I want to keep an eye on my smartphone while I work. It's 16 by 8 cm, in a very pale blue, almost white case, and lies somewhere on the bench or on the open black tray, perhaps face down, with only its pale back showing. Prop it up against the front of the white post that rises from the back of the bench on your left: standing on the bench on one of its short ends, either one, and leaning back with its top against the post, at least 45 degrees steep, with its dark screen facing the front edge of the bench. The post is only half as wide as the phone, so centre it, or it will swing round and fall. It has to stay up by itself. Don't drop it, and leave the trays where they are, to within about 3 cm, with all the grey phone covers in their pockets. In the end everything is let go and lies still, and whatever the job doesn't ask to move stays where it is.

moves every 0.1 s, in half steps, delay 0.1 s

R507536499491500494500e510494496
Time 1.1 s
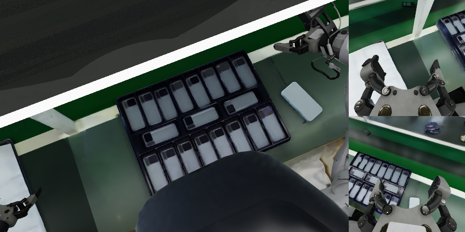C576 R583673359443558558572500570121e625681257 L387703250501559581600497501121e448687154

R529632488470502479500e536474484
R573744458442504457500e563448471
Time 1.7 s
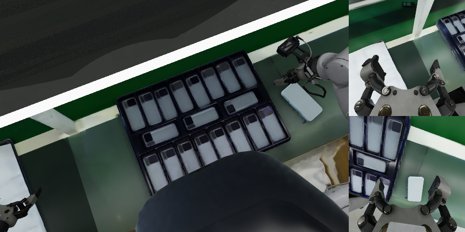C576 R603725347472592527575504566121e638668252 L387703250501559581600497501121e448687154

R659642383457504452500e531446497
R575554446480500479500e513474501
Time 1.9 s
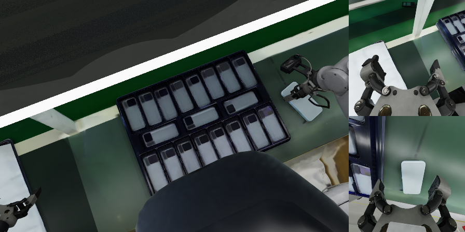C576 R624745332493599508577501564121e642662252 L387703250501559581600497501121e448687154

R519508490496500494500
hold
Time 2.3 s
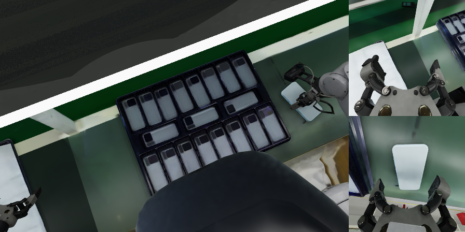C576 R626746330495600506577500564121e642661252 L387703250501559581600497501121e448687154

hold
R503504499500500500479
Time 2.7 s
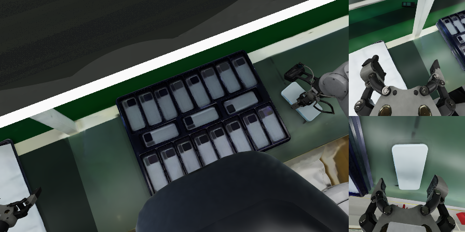C576 R627747330496600506577500564103e642661252 L387703250501559581600497501121e448687154

R503514499
R502514501
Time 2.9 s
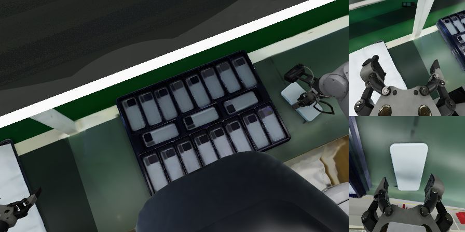C576 R627748330496600506577499564101e642661252 L387703250501559581600497501121e448687154

R502514501e500496504
R502514501e500494504
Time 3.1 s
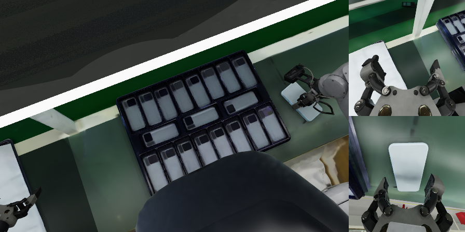C576 R627750330495600506577500564101e642661252 L387703250501559581600497501121e448687154

R506512500
R506512500
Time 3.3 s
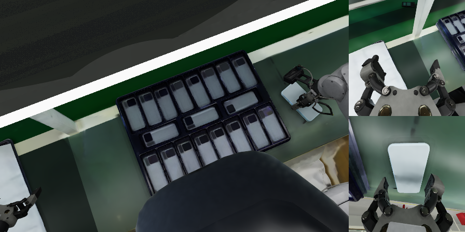C576 R627751330495600506577500564101e642661253 L387703250501559581600497501121e448687154

R504512500
R501510498
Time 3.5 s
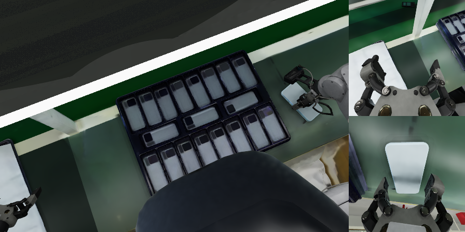C576 R628752330496600506577499564101e642661253 L387703250501559581600497501121e448687154

R498512499
R497514501
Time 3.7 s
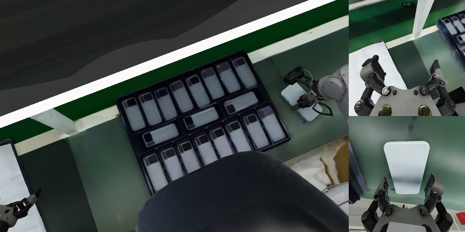C576 R628753330496600506577499564101e642662253 L387703250501559581600497501121e448687154

R497510501
R497504501
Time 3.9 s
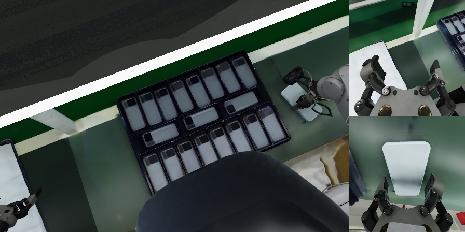C576 R628754330496600506577499564101e641662253 L387703250501559581600497501121e448687154

hold
hold
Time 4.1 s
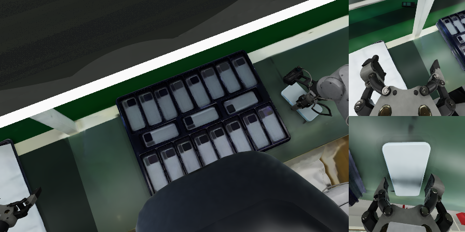C576 R628754330496600506577500564101e641662253 L387703250501559581600497501121e448687154

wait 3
R500500500502500501461
R500500500502500501461
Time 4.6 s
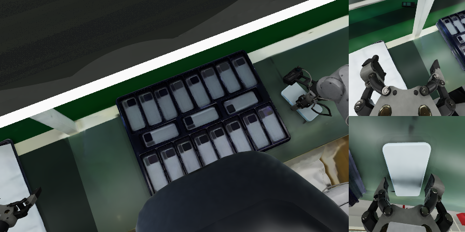C576 R628754331495600507577500564089e641662253 L387703250501559581600497501121e448687154

R501500498500500500474
R501498498498500499481
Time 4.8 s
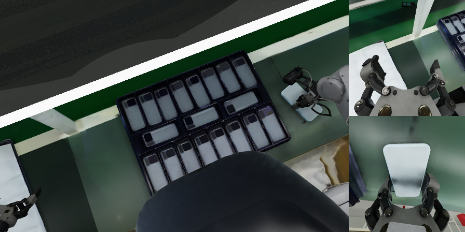C576 R628754330495600507577500564082e641662253 L387703250501559581600497501121e448687154

R500496500500500500481
R500496500500500500481
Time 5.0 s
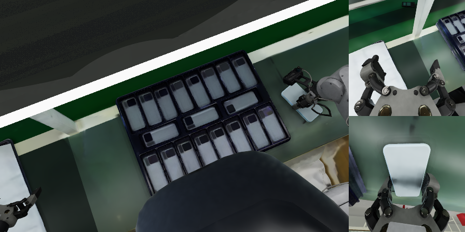C576 R628754330495600506577500564082e641662253 L387703250501559581600497501121e448687154

R501468503 L522498511501504496500
R501440503 L542496519501506492500
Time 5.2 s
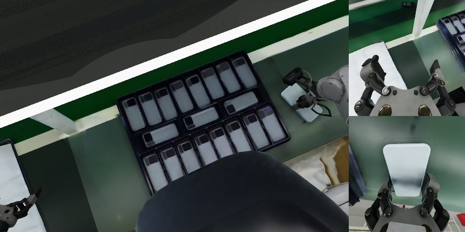C576 R628753330495600506577501564082e642662253 L387703250501559581600496501121e448687154

R494426504503498503490 L549494522500510489500e486482475
R486426497501496509490 L546496519501512487500e477476471
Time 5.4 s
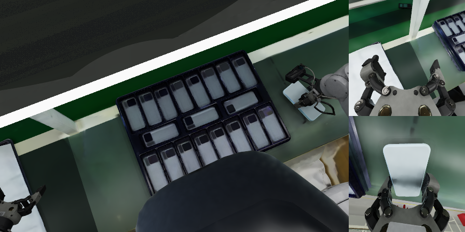C576 R627745330493600506577501564082e644658251 L393702253507558581600492498121e447685152

R481428493498496510490 L543498515500512489500
R490456498e512470496 L524500510500506494500
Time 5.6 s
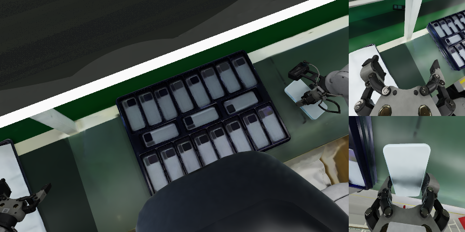C576 R625739329490599505576504564082e645656251 L396701254511557581599489494121e445684151

R471474493501496509490e510476497 L524498510500506494500
R450476480499494514490 L533496513502508490500e479484487
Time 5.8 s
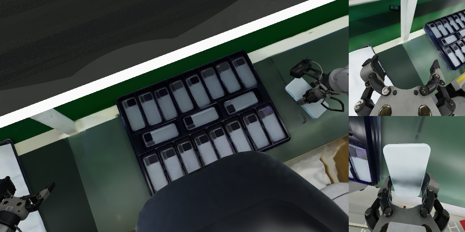C576 R623736329487599505576507565082e646654250 L399701255515557581599486492121e445683150

R434470478496494520490 L540496518501512487500e477482487
R458482487499496514490 L527500509499508493500
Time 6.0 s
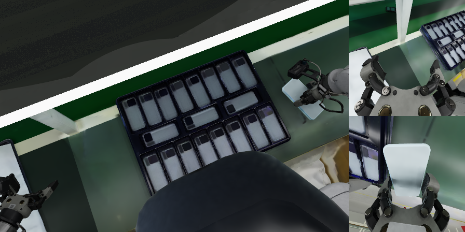C576 R618733327481598504574512566082e646653249 L403700257520555581598482489121e443682149

R458486487499496513490e505486498 L524500510501506492500
R441484481498496516490e507482499 L535496516502508490500
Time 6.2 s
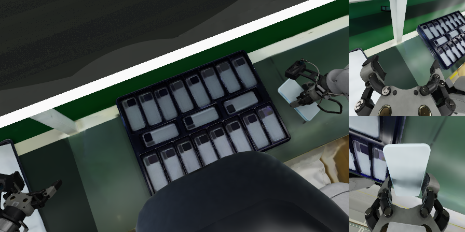C576 R613731325476597503572516567082e647653248 L405700258523555580597479486121e442681149

R432482477497494518490 L540496518501510487500e479490498
R456488487499496513490 L525496512501508492500e480488496
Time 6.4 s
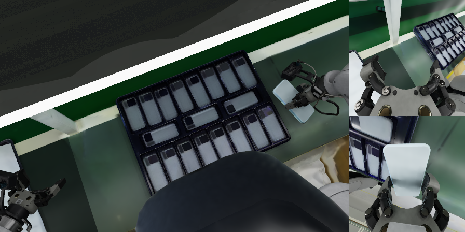C576 R607730323470595501570522568082e647652248 L409700260528553580595475483121e441681149

R454488486499496513490 L524500510500508494500
R438484482497496518490 L533498513500510489500
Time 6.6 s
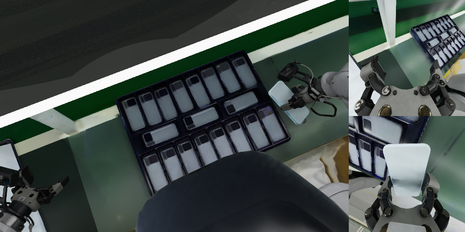C576 R601728321464593500568526569082e647652247 L412700261532552579594472480121e439680149

R427482477498494521490e504490501 L538496517501510487500
R453488488499496513490e503486503 L523498511501506492500
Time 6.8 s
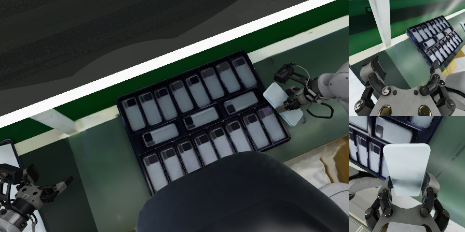C576 R594727319457590499564532570082e647652247 L416699263538550578592468476121e438680149

R457488483497496512490 L525498512501508492500
R441484481498496516490 L533496515502510490500
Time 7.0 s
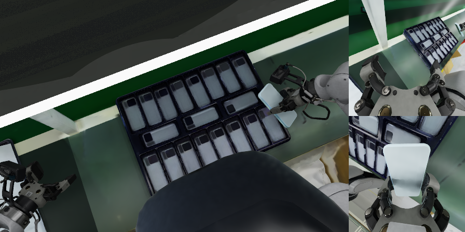C576 R591726318455589498563534570082e647651247 L418699264540548578591466475121e437680150

R427480477498494521490 L538496517502510490500
R452486485499496514490 L526498510500506494500
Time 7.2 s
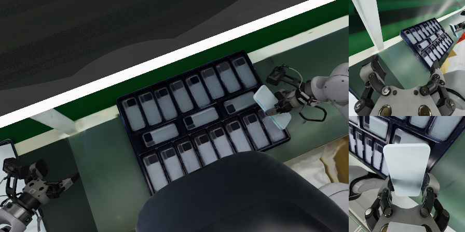C576 R585725316449586496559538571082e647652247 L422698265544546577588463471121e436680151

R452486485499496514490 L525498512499508491500
R438484482497496518490 L533496515500510489500e483496510
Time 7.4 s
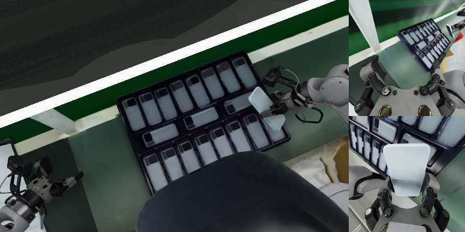C576 R579723314444583494556543571082e647652248 L425698267549544575586460468121e435680152

R427480477498494521490 L538496517503510488500
R454486486499496513490 L525496512501506492500
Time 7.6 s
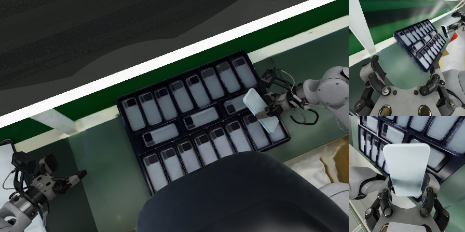C576 R574722312440579493553546571082e647652248 L428698268552543574584457466121e434680153

R451484487499496513490 L525496512501506492500
R438480484499494519490 L531496514502510490500
